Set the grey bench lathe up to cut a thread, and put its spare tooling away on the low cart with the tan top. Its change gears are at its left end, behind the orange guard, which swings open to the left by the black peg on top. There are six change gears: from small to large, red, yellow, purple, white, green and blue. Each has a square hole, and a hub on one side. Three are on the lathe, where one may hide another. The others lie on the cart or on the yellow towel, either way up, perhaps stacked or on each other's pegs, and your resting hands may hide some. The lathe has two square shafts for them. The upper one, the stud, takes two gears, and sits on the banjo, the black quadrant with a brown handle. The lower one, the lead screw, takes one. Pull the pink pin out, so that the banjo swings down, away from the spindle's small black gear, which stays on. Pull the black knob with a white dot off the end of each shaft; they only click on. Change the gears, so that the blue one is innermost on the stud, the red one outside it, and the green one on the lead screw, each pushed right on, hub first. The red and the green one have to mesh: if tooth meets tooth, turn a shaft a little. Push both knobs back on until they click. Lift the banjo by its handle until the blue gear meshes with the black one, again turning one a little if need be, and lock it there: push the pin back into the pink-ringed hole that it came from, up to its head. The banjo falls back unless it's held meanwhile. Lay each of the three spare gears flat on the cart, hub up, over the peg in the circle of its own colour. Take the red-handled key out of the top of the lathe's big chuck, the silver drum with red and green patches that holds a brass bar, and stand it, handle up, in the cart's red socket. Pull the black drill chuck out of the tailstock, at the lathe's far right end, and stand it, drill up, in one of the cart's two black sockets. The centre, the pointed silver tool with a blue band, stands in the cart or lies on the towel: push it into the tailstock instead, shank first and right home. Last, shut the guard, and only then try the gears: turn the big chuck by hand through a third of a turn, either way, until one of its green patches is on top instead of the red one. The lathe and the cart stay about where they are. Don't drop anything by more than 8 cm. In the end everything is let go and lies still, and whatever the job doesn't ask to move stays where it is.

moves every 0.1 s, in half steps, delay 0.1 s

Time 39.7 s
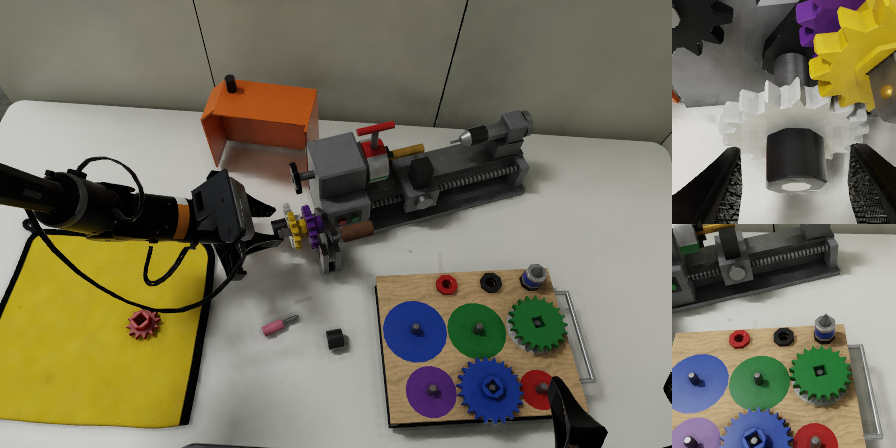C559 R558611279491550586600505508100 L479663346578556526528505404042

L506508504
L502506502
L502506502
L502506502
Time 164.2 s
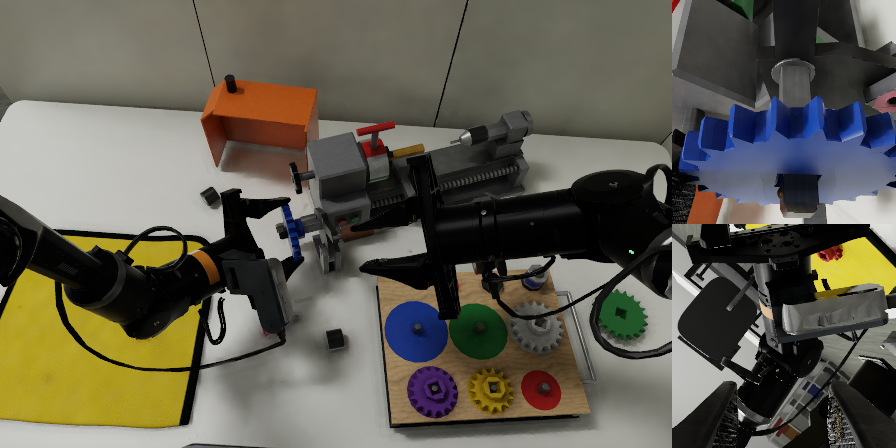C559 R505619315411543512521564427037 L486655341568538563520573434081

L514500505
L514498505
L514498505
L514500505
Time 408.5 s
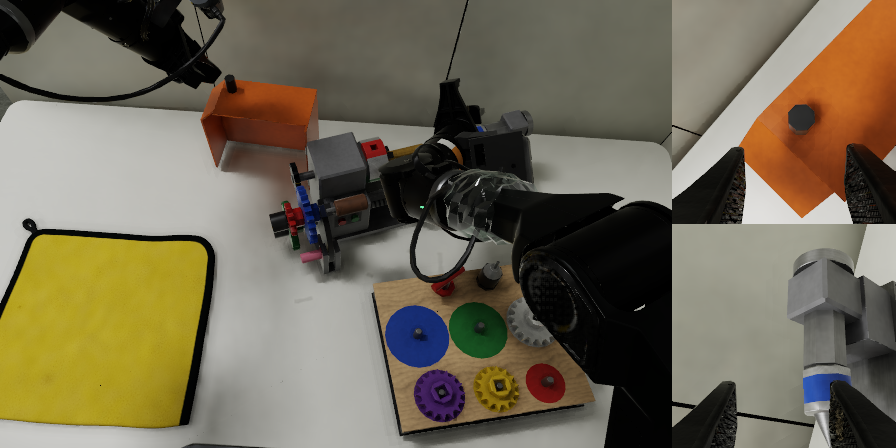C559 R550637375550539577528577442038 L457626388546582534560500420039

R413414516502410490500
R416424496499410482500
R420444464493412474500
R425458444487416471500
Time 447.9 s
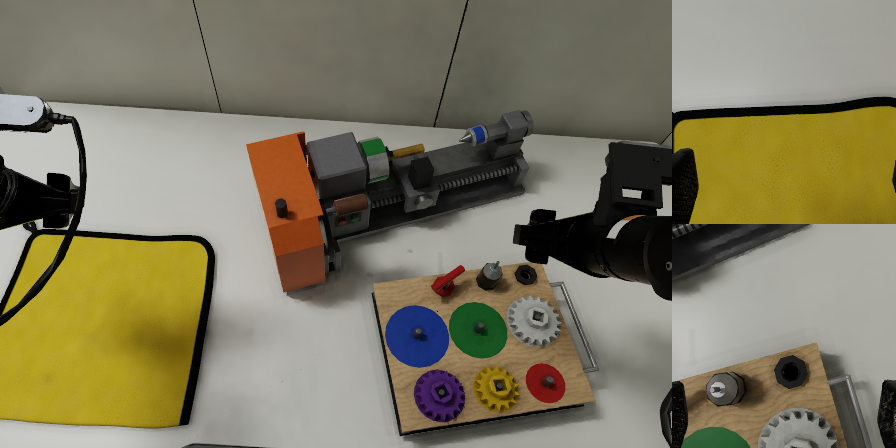C559 R566629324500584554600504493079 L417623335504582558600501492080

R504492504
R504492504
R504492504
R504492502
R504492504
R504492504
R504492504
R504492504
R504492504
R502492502
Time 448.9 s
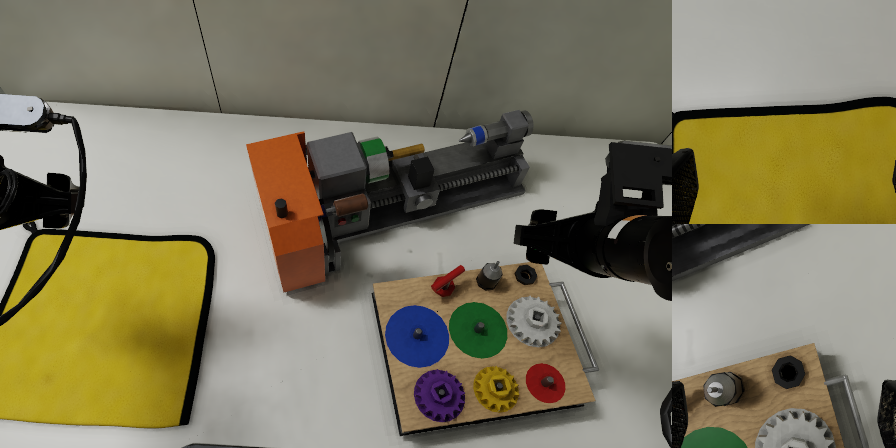C559 R566629324501584554600504493079 L417623335504582558600501492080

R502494502
R502496502
R500496502
hold
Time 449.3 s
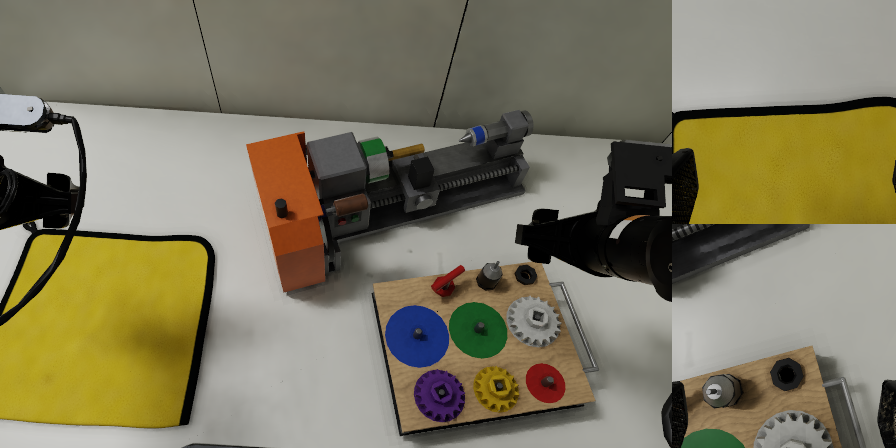C559 R566628324501583555600503493079 L417623335504582558600501492080

hold
hold
hold
hold
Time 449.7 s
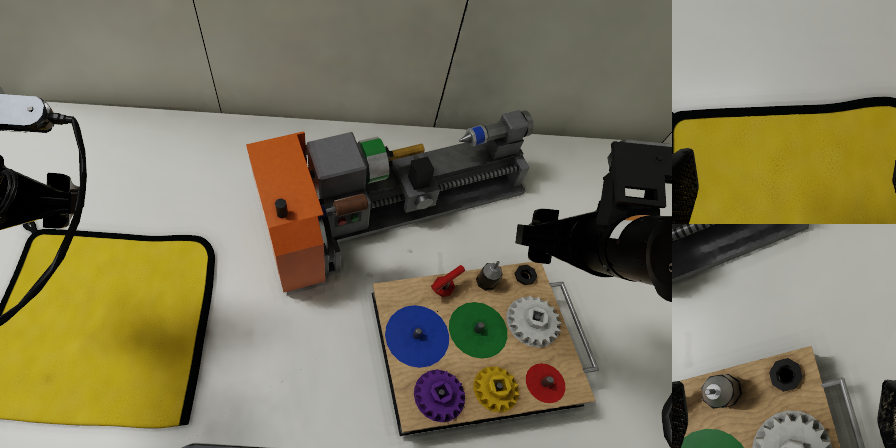C559 R566628324501583555600503493079 L417623335504582558600501492080

hold
hold
hold
hold
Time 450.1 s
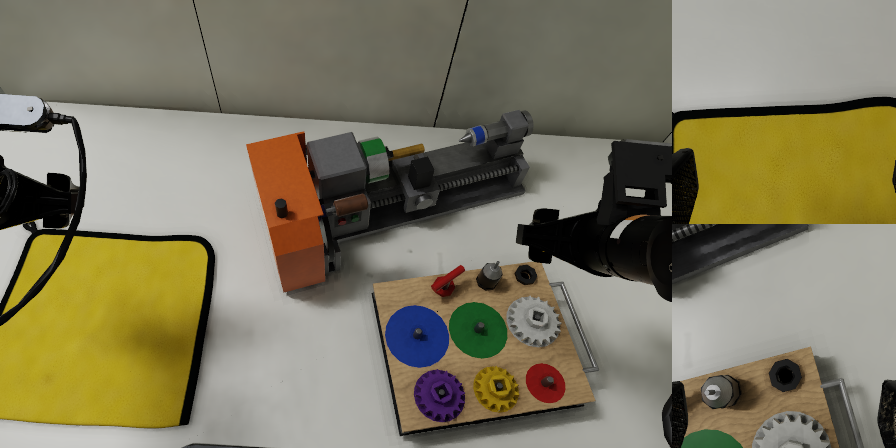C559 R566628324501583555600503493079 L417623335504582558600501492080

hold
hold
hold
hold
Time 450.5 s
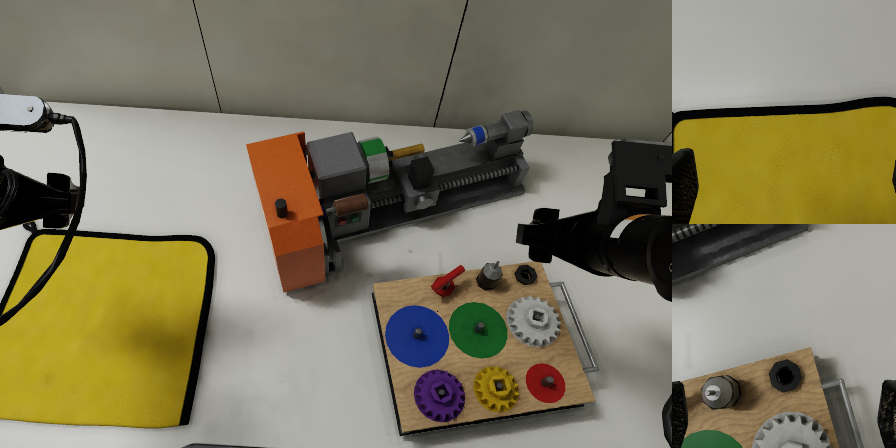C559 R566628324501583555600503493079 L417623335504582558600501492080

done
